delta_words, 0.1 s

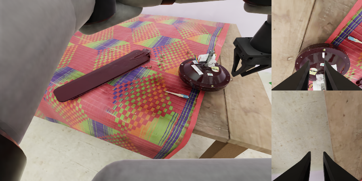R 513 237 312, 5 100 8, -83 0 55, 19. L 289 239 303, 0 99 17, -100 0 0, 22. Base. Camera 384, -1 71 70, 100 2 0

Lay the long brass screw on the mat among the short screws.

R right 0 tipaway 0 open 2 L right 0 tipaway 0 open 1 B510504499
